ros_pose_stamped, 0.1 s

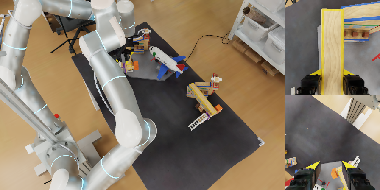R 525 80 308, 11 -11 -99, -57 81 -15, 46. L 659 257 107, 0 0 -100, 87 -50 0, 32. Camera 181 -611 1260, 28 41 -87, 83 -56 0
right_pose: {position: {x: 0.5245, y: 0.0804, z: 0.3077}, orientation: {x: -0.303, y: 0.950, z: -0.069, w: 0.034}}
right_gripper: {position: 0.0456}
left_pose: {position: {x: 0.6589, y: 0.2566, z: 0.1075}, orientation: {x: 0.866, y: 0.500, z: 0.001, w: 0.000}}
left_gripper: {position: 0.0316}

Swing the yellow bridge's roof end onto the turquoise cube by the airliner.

right_pose: {position: {x: 0.5246, y: 0.0804, z: 0.3076}, orientation: {x: -0.303, y: 0.950, z: -0.068, w: 0.035}}
right_gripper: {position: 0.0469}
left_pose: {position: {x: 0.6646, y: 0.2537, z: 0.1075}, orientation: {x: 0.848, y: 0.530, z: 0.001, w: 0.000}}
left_gripper: {position: 0.0312}
